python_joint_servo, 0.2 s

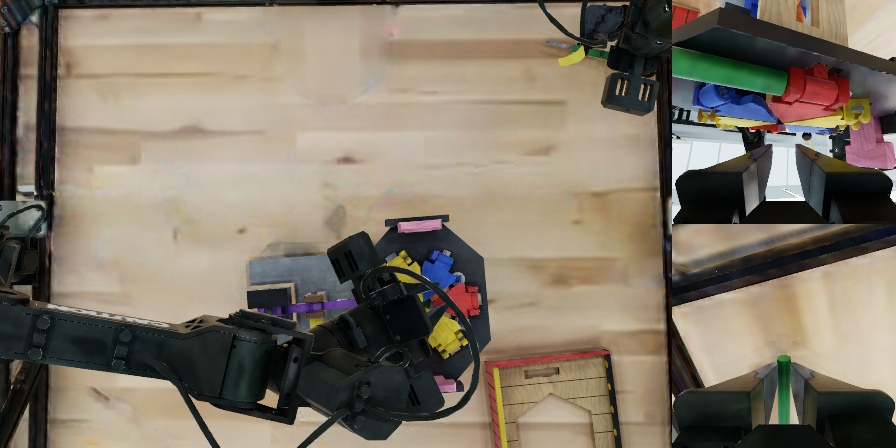R joints -68 99 58 -49 0 -54, 267 -353 41, 0 -1 -100, -97 24 0, 10. L joints -13 114 89 -16 -29 -25, -42 -86 194, 32 -76 -57, 91 41 -4, 20. Camera 3 -4 870, 5 3 -100, 0 -100 -3
right.servo_j([-1.189, 1.732, 1.019, -0.852, 0.004, -0.944])
right.gripper.move(0.010)
left.servo_j([-0.228, 1.989, 1.562, -0.286, -0.505, -0.433])
left.gripper.move(0.020)

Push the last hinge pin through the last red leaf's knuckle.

right.servo_j([-1.090, 1.714, 1.068, -0.891, 0.004, -1.028])
right.gripper.move(0.000)
